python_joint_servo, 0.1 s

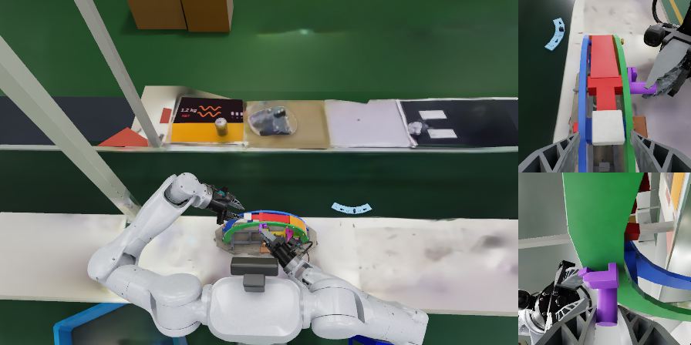R joints 80 32 -143 -127 125 -12 28, 293 -1 244, 69 72 13, -1 18 -98, 12. L joints 45 -29 -47 -113 -34 37 -68, 345 75 280, -1 -73 -68, -100 0 2, 35. Camera -124 -32 1317, 53 4 -85, 3 -100 -2
right.servo_j([1.398, 0.550, -2.496, -2.218, 2.185, -0.213, 0.487])
right.gripper.move(0.012)
left.servo_j([0.788, -0.500, -0.828, -1.964, -0.592, 0.640, -1.181])
left.gripper.move(0.035)

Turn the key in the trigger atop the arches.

right.servo_j([1.386, 0.642, -2.509, -2.117, 2.232, -0.127, 0.639])
right.gripper.move(0.000)
